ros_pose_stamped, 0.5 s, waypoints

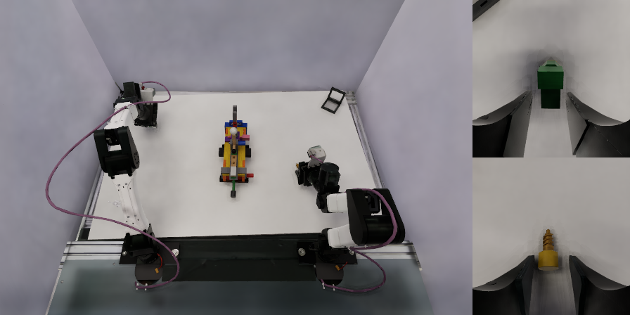R 315 -263 23, 86 25 -44, 28 -96 0, 41. L 544 384 36, 52 -3 -85, -8 -100 -1, 41. Camera -184 -1 961, 51 1 -86, 0 -100 -1
right_pose: {position: {x: 0.3150, y: -0.2633, z: 0.0232}, orientation: {x: -0.841, y: -0.120, z: -0.523, w: 0.074}}
right_gripper: {position: 0.0413}
left_pose: {position: {x: 0.5440, y: 0.3844, z: 0.0363}, orientation: {x: 0.961, y: -0.038, z: 0.273, w: 0.006}}
left_gripper: {position: 0.0415}

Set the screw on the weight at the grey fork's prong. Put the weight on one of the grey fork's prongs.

right_pose: {position: {x: 0.3145, y: -0.2613, z: 0.0229}, orientation: {x: -0.840, y: -0.123, z: -0.522, w: 0.079}}
right_gripper: {position: 0.0421}
left_pose: {position: {x: 0.5442, y: 0.3827, z: 0.0362}, orientation: {x: 0.961, y: -0.044, z: 0.274, w: 0.009}}
left_gripper: {position: 0.0425}
